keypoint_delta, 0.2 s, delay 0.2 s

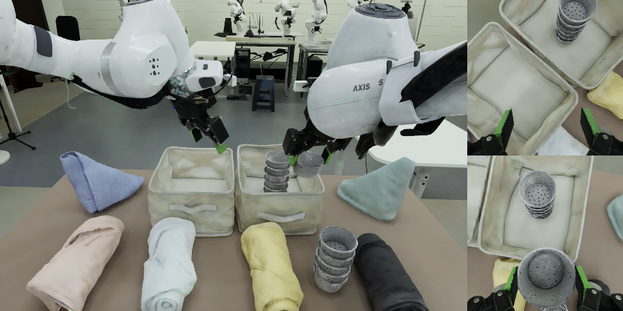R 177 329 587, -8 91 41, 98 0 19, 75. L -51 321 642, 30 91 28, 69 0 -73, 86. Camera 562, 1 48 88, 100 -2 0

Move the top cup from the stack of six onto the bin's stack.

R486493553540500506460499492 L500500500503500497497500503
